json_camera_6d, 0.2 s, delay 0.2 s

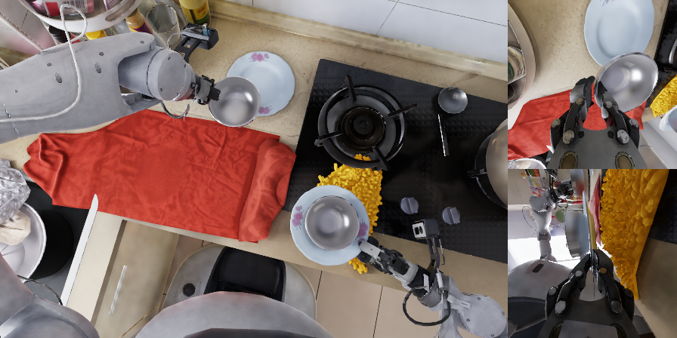R 238 168 720, -83 -51 23, 12 24 96, 3. L -94 -171 746, 29 -7 95, 91 31 -26, 5. Camera 807, 0 -16 -99
{"right": {"position": [0.238, 0.168, 0.720], "rotation": [0.550, -0.824, 0.137, 0.123, 0.242, 0.962], "gripper": 0.003}, "left": {"position": [-0.094, -0.171, 0.746], "rotation": [0.278, -0.948, -0.153, 0.914, 0.311, -0.260], "gripper": 0.005}}

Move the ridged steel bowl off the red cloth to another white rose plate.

{"right": {"position": [0.259, 0.178, 0.716], "rotation": [0.562, -0.817, 0.132, 0.117, 0.236, 0.965], "gripper": 0.000}, "left": {"position": [-0.077, -0.190, 0.751], "rotation": [0.244, -0.958, -0.153, 0.927, 0.276, -0.254], "gripper": 0.000}}
